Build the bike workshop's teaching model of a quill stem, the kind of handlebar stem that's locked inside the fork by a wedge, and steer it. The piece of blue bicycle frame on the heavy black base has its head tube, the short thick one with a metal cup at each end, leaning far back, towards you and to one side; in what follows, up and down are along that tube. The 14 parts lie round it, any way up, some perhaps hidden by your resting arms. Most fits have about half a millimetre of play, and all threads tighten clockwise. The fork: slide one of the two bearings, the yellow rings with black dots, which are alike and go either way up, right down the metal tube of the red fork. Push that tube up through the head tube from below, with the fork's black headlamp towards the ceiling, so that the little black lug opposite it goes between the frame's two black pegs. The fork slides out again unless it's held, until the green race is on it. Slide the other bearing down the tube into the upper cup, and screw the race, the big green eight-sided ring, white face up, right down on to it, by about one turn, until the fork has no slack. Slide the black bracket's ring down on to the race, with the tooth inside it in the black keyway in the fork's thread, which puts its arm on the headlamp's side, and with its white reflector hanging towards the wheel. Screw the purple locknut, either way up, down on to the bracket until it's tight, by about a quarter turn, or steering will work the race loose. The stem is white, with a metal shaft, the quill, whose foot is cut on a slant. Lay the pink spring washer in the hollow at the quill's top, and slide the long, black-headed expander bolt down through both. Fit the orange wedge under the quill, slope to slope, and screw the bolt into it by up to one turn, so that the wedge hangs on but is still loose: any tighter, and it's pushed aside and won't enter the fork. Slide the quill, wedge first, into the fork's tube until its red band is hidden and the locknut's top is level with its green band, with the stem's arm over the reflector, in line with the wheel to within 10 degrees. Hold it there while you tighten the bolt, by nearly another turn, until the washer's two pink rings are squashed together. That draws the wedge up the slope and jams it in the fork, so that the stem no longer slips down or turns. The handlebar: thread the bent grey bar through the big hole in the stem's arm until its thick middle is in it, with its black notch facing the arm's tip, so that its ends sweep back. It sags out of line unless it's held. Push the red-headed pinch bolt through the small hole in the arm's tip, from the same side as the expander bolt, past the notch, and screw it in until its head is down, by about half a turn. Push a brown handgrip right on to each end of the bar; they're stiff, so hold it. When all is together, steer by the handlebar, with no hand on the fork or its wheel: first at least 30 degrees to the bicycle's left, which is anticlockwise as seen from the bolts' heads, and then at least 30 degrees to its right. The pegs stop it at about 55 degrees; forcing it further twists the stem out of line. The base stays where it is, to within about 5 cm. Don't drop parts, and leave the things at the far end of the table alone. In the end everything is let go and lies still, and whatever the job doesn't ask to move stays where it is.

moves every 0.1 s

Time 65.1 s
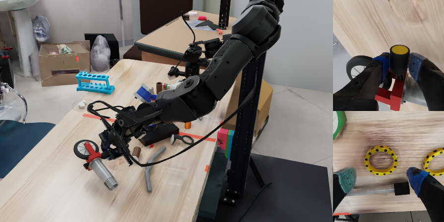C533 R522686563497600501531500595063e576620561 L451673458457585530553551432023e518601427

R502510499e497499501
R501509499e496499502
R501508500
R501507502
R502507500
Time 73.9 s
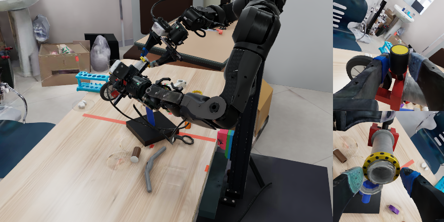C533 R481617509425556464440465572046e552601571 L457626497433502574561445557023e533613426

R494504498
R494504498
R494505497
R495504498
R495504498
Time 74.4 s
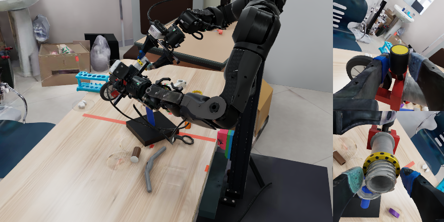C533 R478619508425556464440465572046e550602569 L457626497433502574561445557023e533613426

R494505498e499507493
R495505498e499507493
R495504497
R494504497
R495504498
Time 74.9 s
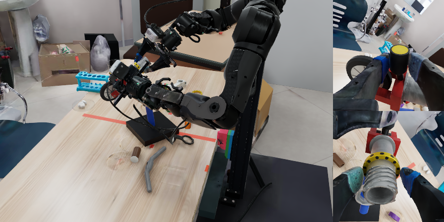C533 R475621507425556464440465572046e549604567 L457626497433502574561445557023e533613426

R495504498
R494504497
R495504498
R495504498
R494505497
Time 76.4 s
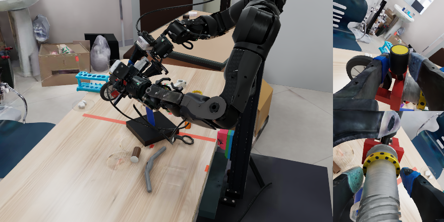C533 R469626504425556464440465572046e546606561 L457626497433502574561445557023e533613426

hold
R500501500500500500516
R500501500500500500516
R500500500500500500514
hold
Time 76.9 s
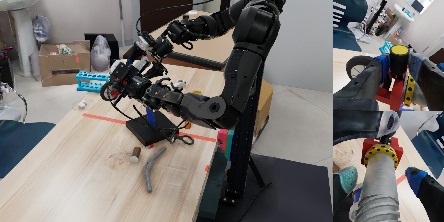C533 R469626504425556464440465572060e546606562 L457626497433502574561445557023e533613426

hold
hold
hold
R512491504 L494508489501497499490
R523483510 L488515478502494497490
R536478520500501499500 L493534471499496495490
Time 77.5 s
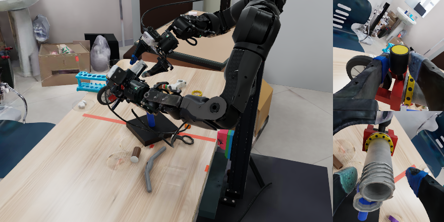C533 R475622507425556464440465572060e550605565 L455629493430502572558443558023e533613425

R545478527500502497500 L503548472495500494490e514508502
R543498534501505492500 L518558478488505493490e516508500
R537516539501509488500 L526560483485508493490
R534533541501511484500 L526551485484510496490
R531536542501511484500e535498512 L519544479482509497490
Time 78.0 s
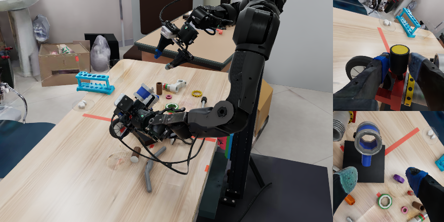C533 R493628525433570474444475579060e565601577 L465654484440523577562452562023e537614425

R529539542501511483500e532497509 L493524469484500502490
R529539543501512482500 L471506463487492506490
R529540544502512483500 L451485467495485508490
R529539544502512483500 L443474471501482509490
R530540544502512482500 L447480492504486505490
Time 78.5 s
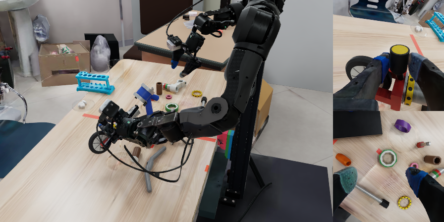C533 R507648546454588487454489588060e578598581 L448653470427527562553466577023e532613427

R528539545502512483500 L456491510505491500490
R529540545502512483500 L476509531501501495490
R530540545501512483500 L491522542496509493490
R531540544501512482500 L505528544492515492490
R532540545502513482500e501510495 L510525539491517493490
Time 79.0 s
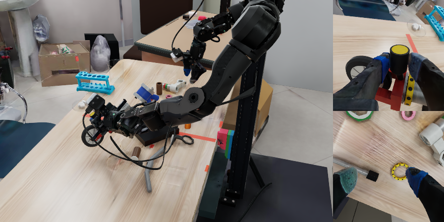C533 R520667568479598496471498596060e581597581 L441660487437536569559465573023e520614442

R527535539502511485500e498512494 L511516526496512492490
R524530532501510487500 L512511517501506490490
R516521524501507491500 L509506510503502491490
R512515518501505493500 L507504507503501493490
R505507508501503496500 L502500503502500497490
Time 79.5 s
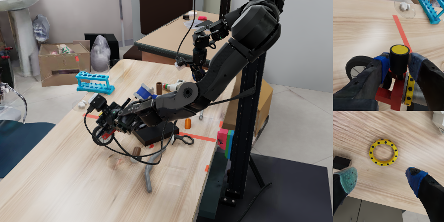C533 R529680581497600499483500599060e579601579 L446665494449543574560457567023e518614446

R502502503
hold
hold
hold
R500508500
R500515500
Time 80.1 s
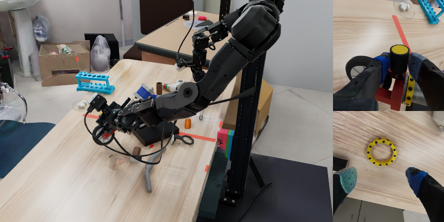C533 R529682582498600500484500599060e578602578 L446665494449543574560456567023e518614447

R501517499
R501510500
R501508501
R501509501
R501509500
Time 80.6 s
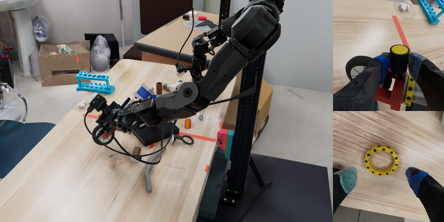C533 R529687582498600500484500599060e576605577 L446665494449543574560456567023e518614447

R501508500
R501508500
R500506500
R500505500
R500505501
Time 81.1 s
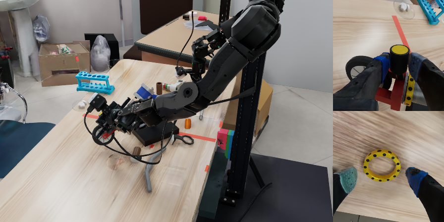C533 R530690581498600500484500599060e575606575 L446665494449543574560456567023e518614447

R500504501499500501460
R500502501500500501460
R501501501501500500460
R501501501501500500460
R502501501501500500460
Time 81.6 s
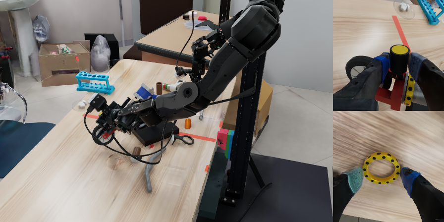C533 R529690581497600499484501599045e575606575 L446665494449543574560456567023e518614447

R502501501501500500460
R502501501
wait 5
R502501501
hold
R499486498499499501490
R497470494499498503490
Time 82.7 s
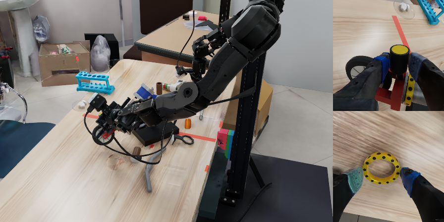C533 R529688581496600499483500599045e577605576 L446665494449543574560456567023e518614447

R487462481496494512490
R479463469493490519490
R478468460492487521490
R477470459492486523490
R477471458492486523490
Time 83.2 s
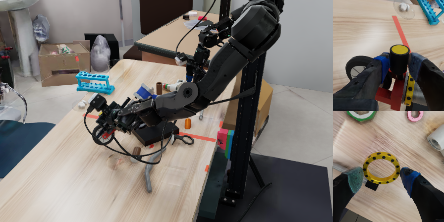C533 R519671565465592485465502594045e585597581 L446665494449543574560456567023e518614447

R477471459492487523490
R476471458491487523490
R478471458492486523490
R478471459492486523490e504510494
R478472458492486522490e501514492
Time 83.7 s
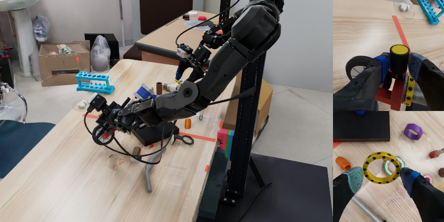C533 R508656544438568462444495583045e587598580 L446665494449543574560456567023e518614447

R477471458491487523490
R477471459491487523490
R480475465492489519490
R482479470494490517490
R487485479496493512490
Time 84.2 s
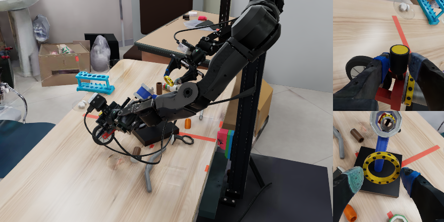C533 R500643526429537441432483571045e584605576 L446665494449543574560456567023e518614447

R491489485497495508490
R495494493498498504490
R498497498
hold
hold
L502498500
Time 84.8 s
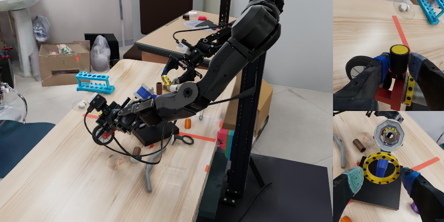C533 R498641524428532438431481570045e583607574 L446664495449543574560456567023e518614446

L503496501501501500490
L504495502
L505496501
L505498501
L505498501
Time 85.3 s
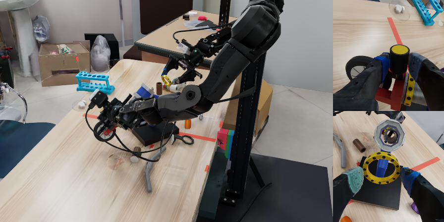C533 R498641524429532438431481570045e583607574 L448662496450542575561455566023e519614444

L506498501500501499490
L505498502
L505500502501500498490
L508501504503500496490
L508500505503501496490
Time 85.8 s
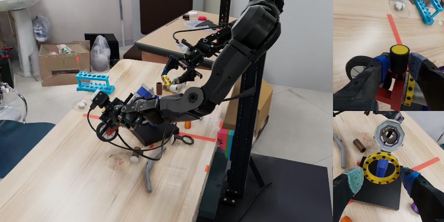C533 R498641524429532438431481570045e583607574 L450662496451544575558452566023e521615443

L509498507504502497490
L508498507504501497490
L507499505503500497490
L507498504
L507497504
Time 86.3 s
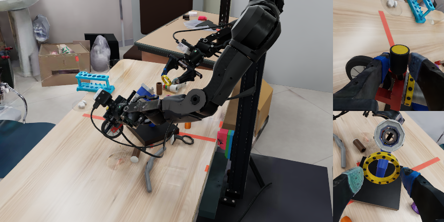C533 R498641524429532438431481570045e583607574 L453661499453542578557447563023e522616442

L506497503501500499490
L506497503
L506496503
L506496503
L505496503
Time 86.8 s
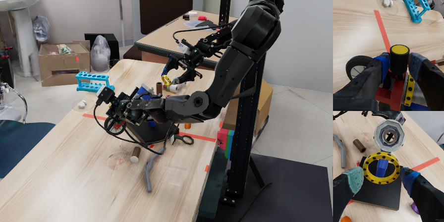C533 R498641524429532438431481570045e583607574 L455659500454542578557447563023e524617440

L505496503
L505496503
L506496503
L506496503
L506496503
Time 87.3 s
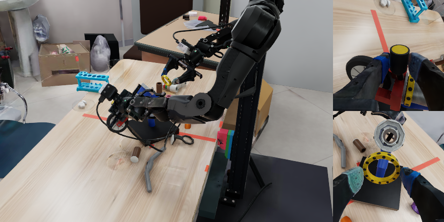C533 R498641524429532438431481570045e583607574 L457657502453542578557446563023e526617439

L506496503
L506496503e507505501
L505496503e507505502
L506496503
L506495504
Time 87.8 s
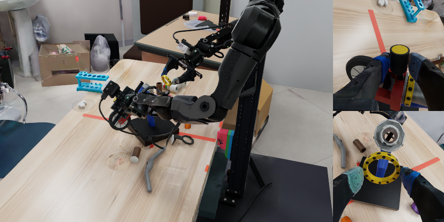C533 R498641524429532438431481570045e583607574 L459655502453542578556446563023e528618438

L506496504
L505497503
L506495503
L506495503
L506495503
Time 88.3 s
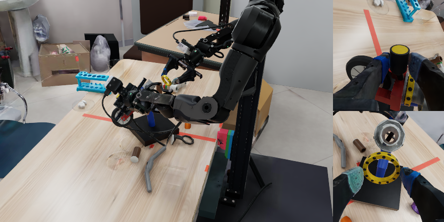C533 R498641524429532438431481570045e583607574 L461653504453542578557446563023e529618437

L506496503
L505496503
L506496503
L506495503
L506496503e506504502
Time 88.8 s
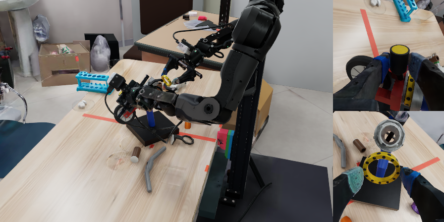C533 R498641524429532438431481570045e583607574 L463651505453542578556447563023e531619437

L504498502e505504503
L502499502
L502499502
L502499502
L502499502
L502499502
L502499502
L502499502
L502499502
L502499502
L501499502
L501500502
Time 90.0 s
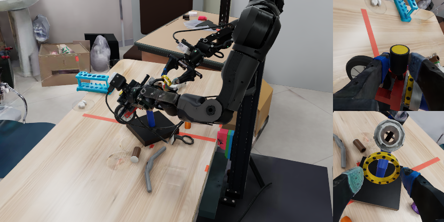C533 R498641524429532438431481570045e583607574 L463651505453542577556447563023e532620437

L501500503
hold
hold
L501501501
L501500502
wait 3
L501499501
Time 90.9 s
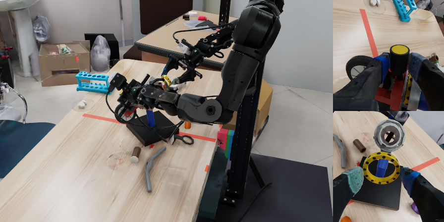C533 R498641524429532438431481570045e583607574 L464650506453542578556447563023e532620437

L502498502
L502498502
L502498502
L502498502
L502498502
L501498502
L501499502
hold
R499497499506500498490 L501499501
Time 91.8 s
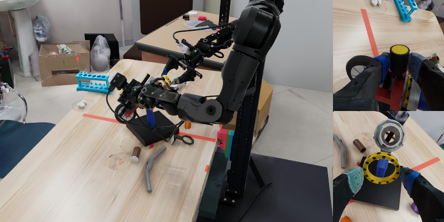C533 R498642524429534439431481569045e582607575 L464650506452543577556447564023e532620437

R497494498511500495490 L500500501
R495486495516500494490
R495484495520500493490
R494481493520500493490
R494481491520500492490
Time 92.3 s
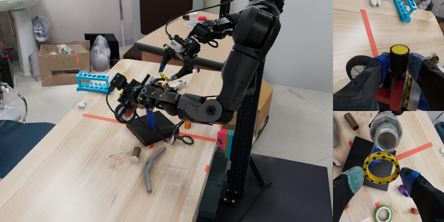C533 R496637522436562456428469562045e575606575 L464650506453542577556447563023e532620437

R494482491520499492490
R494483492520499493490
R492491492513499496490
R490498490506499498490
R493505495503500498490
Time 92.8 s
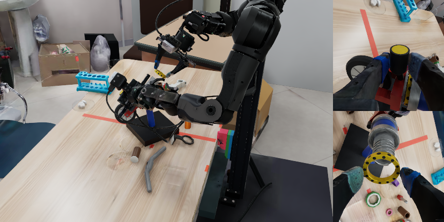C533 R492633518442577471424463553045e560608570 L464650506453542577556447563023e532620437

R494504498502500499490
R497503500
L501499501
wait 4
L500500501
R499502499
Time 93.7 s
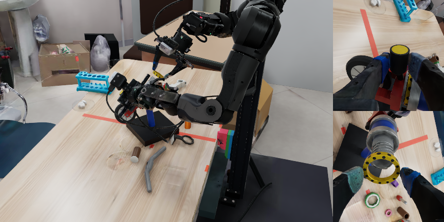C533 R491634517443577472424462553045e559608569 L464650506453542577556447563023e532620437

R497503499501500499490 L500500500
R496505498
R496505498
R498504499
R499503499
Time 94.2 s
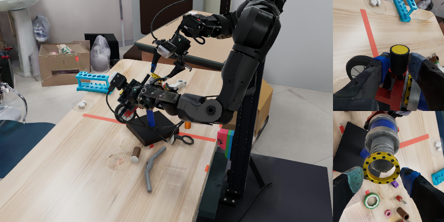C533 R489636517444578474424462552045e558609568 L464650506453542577556447563023e532620437

R499503501 L499501500
R500504502
R501504503
R502504503 L500500500
R502503503
